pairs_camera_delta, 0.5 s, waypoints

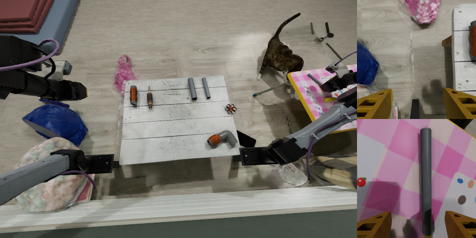R 820 -196 706, 2 -6 100, 82 -57 -5, 52. L -395 -98 488, -5 -6 100, 100 -4 5, 50. Camera 615, 2 -34 -94

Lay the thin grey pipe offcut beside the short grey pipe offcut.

R: position x=+9 y=-3 z=+35 rotation rx=+2.4 ry=+0.6 rz=-1.2 grip=+1 | L: position x=+0 y=+0 z=+0 grip=+1
